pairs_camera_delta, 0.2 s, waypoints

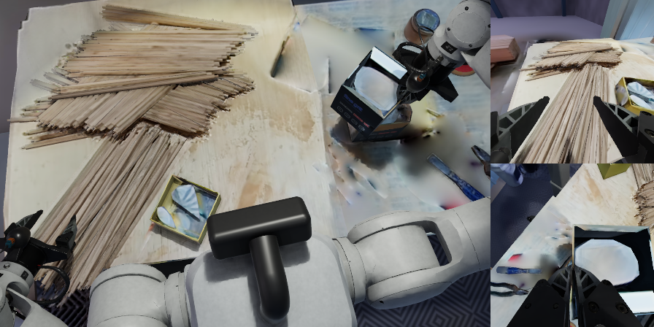R 338 -135 912, -19 43 88, -71 -68 18, 2. L -427 119 938, 12 -58 80, 99 14 -5, 82. Camera 1095, 0 -30 -95

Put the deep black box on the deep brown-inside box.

R: position x=+31 y=-12 z=+4 rotation rx=+0.4 ry=+1.1 rz=+4.7 grip=-2
